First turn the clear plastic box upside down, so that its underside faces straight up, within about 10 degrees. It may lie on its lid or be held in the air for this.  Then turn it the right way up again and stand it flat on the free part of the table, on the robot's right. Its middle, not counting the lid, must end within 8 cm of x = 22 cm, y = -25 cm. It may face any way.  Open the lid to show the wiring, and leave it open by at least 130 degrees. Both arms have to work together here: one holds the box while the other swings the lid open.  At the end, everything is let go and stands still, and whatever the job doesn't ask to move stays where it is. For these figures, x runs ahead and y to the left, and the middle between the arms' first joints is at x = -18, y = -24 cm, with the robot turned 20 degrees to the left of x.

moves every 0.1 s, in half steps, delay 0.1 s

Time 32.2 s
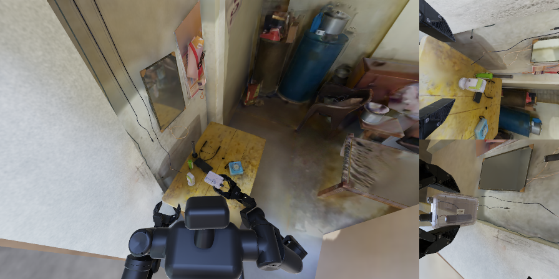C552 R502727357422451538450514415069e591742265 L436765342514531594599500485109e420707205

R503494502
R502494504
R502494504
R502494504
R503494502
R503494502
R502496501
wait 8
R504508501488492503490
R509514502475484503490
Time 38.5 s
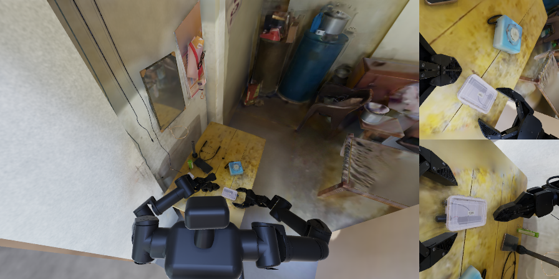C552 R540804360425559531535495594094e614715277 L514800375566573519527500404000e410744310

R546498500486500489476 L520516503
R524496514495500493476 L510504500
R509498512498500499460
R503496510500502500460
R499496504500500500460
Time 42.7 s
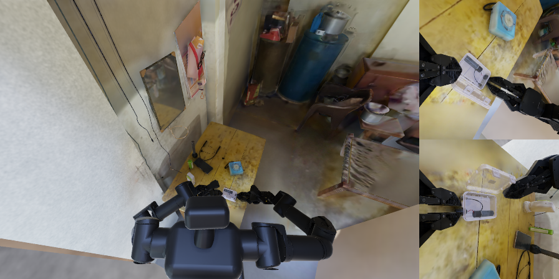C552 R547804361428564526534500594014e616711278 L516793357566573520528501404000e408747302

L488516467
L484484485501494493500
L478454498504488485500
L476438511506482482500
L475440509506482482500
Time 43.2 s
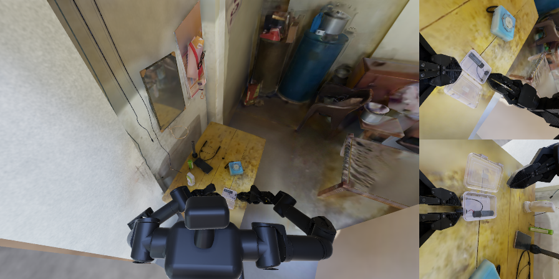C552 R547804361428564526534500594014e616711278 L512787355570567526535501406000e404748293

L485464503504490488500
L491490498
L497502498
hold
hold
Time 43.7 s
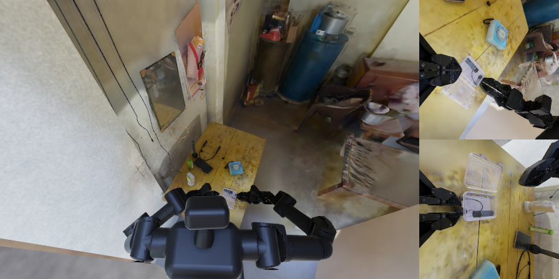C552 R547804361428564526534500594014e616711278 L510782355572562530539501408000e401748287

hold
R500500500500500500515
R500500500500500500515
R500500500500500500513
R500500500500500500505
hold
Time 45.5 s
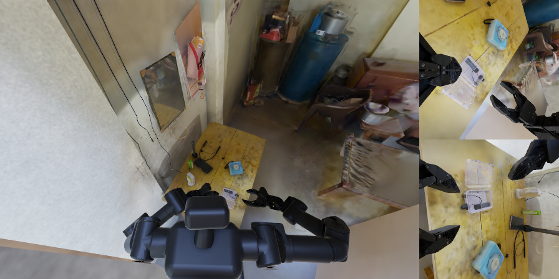C552 R556794358431560541551500586070e621695274 L510783355572563530539500408000e401748287

hold
hold
hold
hold
hold
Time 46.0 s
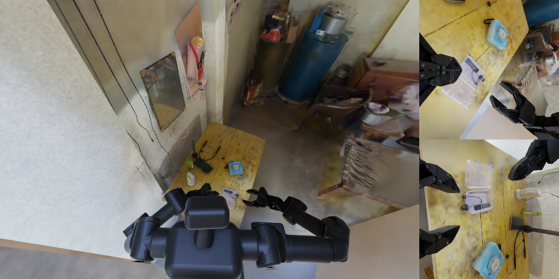C552 R556794358431560541551500586070e621695274 L510783355572563530539500408000e401748287

hold
hold
hold
hold
hold
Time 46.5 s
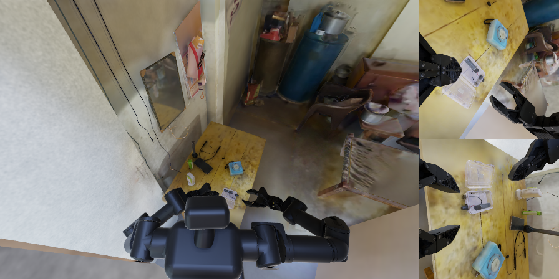C552 R556794358431560541551500586070e621695274 L510783355572563530539500408000e401748287

hold
hold
hold
hold
hold
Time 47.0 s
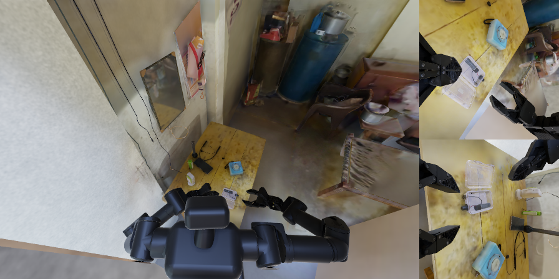C552 R556794358431560541551500586070e621695274 L510783355572563530539501408000e401748287

done
